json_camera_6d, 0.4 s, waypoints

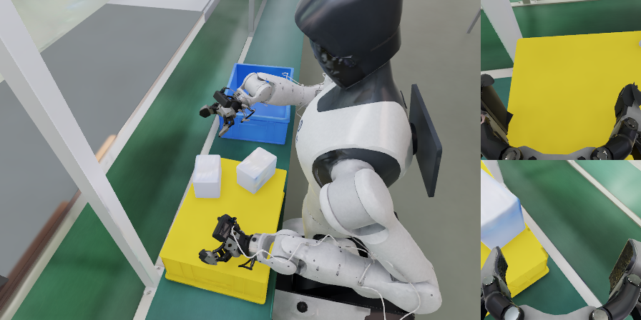R -123 -130 1118, -77 63 -10, -61 -70 38, 120. L -98 239 898, -91 -5 41, 33 -71 63, 120. Camera 1042, 0 -67 -74
{"right": {"position": [-0.123, -0.130, 1.118], "rotation": [-0.168, -0.349, -0.922, -0.611, -0.697, 0.375], "gripper": 0.120}, "left": {"position": [-0.098, 0.239, 0.898], "rotation": [-0.259, -0.706, -0.659, 0.327, -0.706, 0.628], "gripper": 0.120}}

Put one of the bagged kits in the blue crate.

{"right": {"position": [-0.122, -0.087, 1.079], "rotation": [-0.176, -0.037, -0.984, -0.858, -0.484, 0.172], "gripper": 0.120}, "left": {"position": [-0.098, 0.239, 0.898], "rotation": [-0.259, -0.706, -0.659, 0.327, -0.706, 0.628], "gripper": 0.120}}
